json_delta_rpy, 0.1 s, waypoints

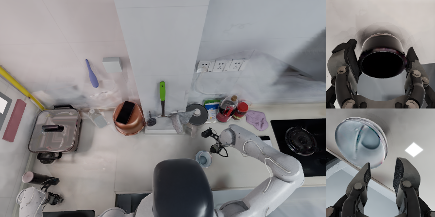R 363 -283 116, -14 25 -96, 49 -82 -29, 36. L 125 725 24, 0 0 -100, -20 -98 0, 69. Camera 76 33 1307, 46 -1 -89, -4 -100 -1

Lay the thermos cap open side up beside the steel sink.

{"right": {"position": {"x": -6.3, "y": 6.9, "z": -32.1}, "rotation": {"roll": 0.6, "pitch": 0.2, "yaw": 0.5}}, "left": {"position": {"x": 0.1, "y": 0.2, "z": -4.3}, "rotation": {"roll": 0.1, "pitch": 0.1, "yaw": 0.0}, "grip": 0.24}}
